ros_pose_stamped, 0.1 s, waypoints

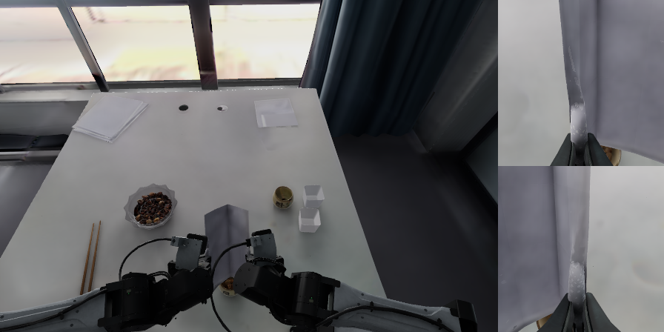R 164 -74 193, 69 33 -64, 27 -94 -20, 8. L 163 36 192, 69 -33 -64, -27 -94 19, 8. Camera -71 -62 857, 63 -2 -78, -4 -100 0
right_pose: {position: {x: 0.1637, y: -0.0745, z: 0.1928}, orientation: {x: -0.902, y: -0.083, z: -0.397, w: 0.146}}
right_gripper: {position: 0.0082}
left_pose: {position: {x: 0.1632, y: 0.0363, z: 0.1921}, orientation: {x: 0.902, y: -0.084, z: 0.399, w: 0.143}}
left_gripper: {position: 0.0081}

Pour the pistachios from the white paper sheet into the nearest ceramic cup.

right_pose: {position: {x: 0.1628, y: -0.0794, z: 0.1944}, orientation: {x: -0.888, y: -0.071, z: -0.436, w: 0.129}}
right_gripper: {position: 0.0000}
left_pose: {position: {x: 0.1618, y: 0.0403, z: 0.1946}, orientation: {x: 0.888, y: -0.068, z: 0.434, w: 0.132}}
left_gripper: {position: 0.0000}
